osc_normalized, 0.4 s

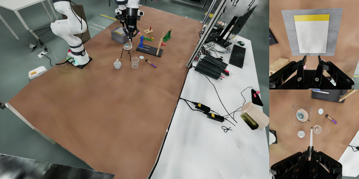R 448 -346 310, 9 -23 -97, 97 25 3, 10. L 127 126 122, 3 18 -98, -99 12 -1, 50. Camera 860 -1147 876, -22 54 -81, 89 46 7

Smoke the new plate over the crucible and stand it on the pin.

[0.129, -0.024, -0.126, -0.063, -0.019, 0.004, 1.00, -0.002, 0.003, -0.009, 0.000, 0.000, 0.000, -0.13]
